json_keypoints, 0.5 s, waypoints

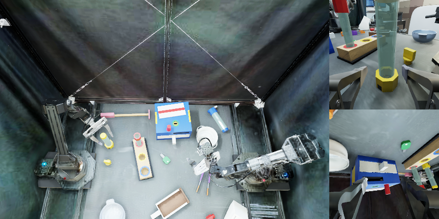R 55 -147 147, 54 51 -67, -57 81 15, 61. L 163 323 48, -70 -71 -10, -71 70 -2, 61. Camera -223 13 1228, 44 -1 -90, 1 -100 2
{"right": {"points": [-10.2, -208.2, 226.7, 77.8, -179.1, 140.5, 31.7, -114.2, 153.0]}, "left": {"points": [246.7, 408.0, 60.9, 134.3, 351.2, 47.8, 191.7, 294.6, 49.1]}}

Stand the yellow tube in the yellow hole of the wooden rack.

{"left": {"points": [233.4, 399.6, 53.6, 120.3, 343.7, 43.0, 177.2, 286.6, 42.8]}}
